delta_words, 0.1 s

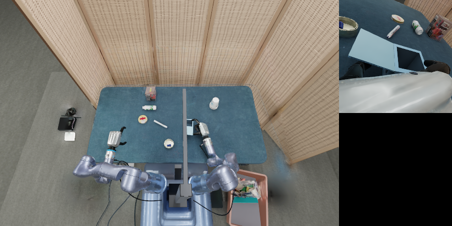R 160 1332 563, -89 35 28, 14 -38 92, 89, tips -2 80 135, -9 154 141, -21 78 98, -34 85 78, -49 82 69. L -323 1211 449, 41 79 46, 1 -51 86, 90, tips -11 73 139, -1 151 141, 12 80 93, 28 85 80, 45 83 72. Camera 1411, -1 89 46, 100 1 0

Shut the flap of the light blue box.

R right 2 up 20 near 7 tipnear 1 tipleft 1 open 7t500500500i500499500 L right 0 tipaway 0 open 6i500500500
